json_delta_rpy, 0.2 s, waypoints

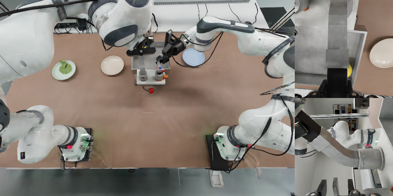R 389 -41 353, -65 76 0, 1 0 -100, 32. L 434 62 418, 39 3 -92, -11 99 -2, 28. Camera -54 20 937, 35 1 -94, -1 -100 -1

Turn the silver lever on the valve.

{"right": {"position": {"x": -0.6, "y": -3.0, "z": 0.9}, "rotation": {"roll": 0.2, "pitch": 0.1, "yaw": -0.2}}, "left": {"position": {"x": -1.4, "y": 0.4, "z": -2.0}, "rotation": {"roll": 0.3, "pitch": 0.3, "yaw": 0.0}, "grip": 0.00}}
